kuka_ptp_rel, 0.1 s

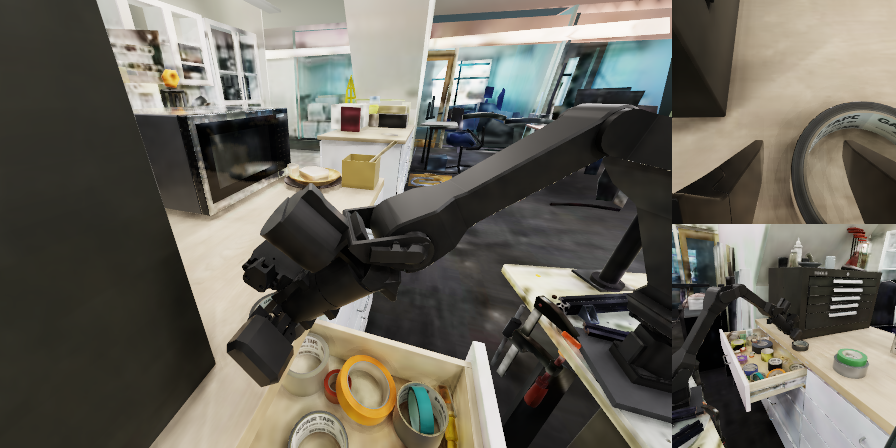R joints 21 126 94 -12 16 15, 559 167 47, 74 -1 -67, -1 -100 0, 40. Camera 381 383 334, 27 -85 -45, -95 -31 1

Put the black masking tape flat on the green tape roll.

PTP_REL {A1 -0.06, A2 0.32, A3 -0.03, A4 0.33, A5 -0.05, A6 -0.05}
